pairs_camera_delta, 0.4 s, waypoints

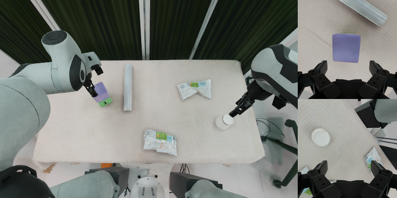R 362 42 665, -28 60 75, -63 47 -62, 85. L -273 -54 753, -2 37 93, 53 79 -31, 85. Camera 872, 1 -38 -93

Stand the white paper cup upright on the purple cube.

R: position x=+36 y=-8 z=+37 rotation rx=-22.9 ry=+6.9 rz=+22.9 | L: position x=-49 y=+60 z=-68 rotation rx=-0.3 ry=-3.6 rz=-9.6 grip=-1
